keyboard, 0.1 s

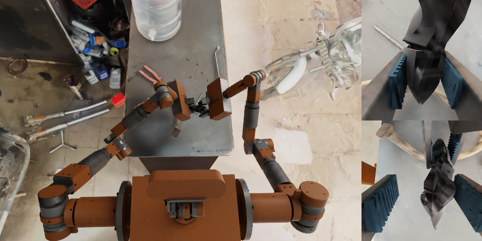R 107 1056 444, -53 85 -4, -5 1 100, 56. L 50 1104 466, 42 90 7, 18 -1 -98, 29. Camera 1246, 1 94 35, 100 -1 0

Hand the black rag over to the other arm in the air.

R> a1 f1 i4 e1 x1 L> x29
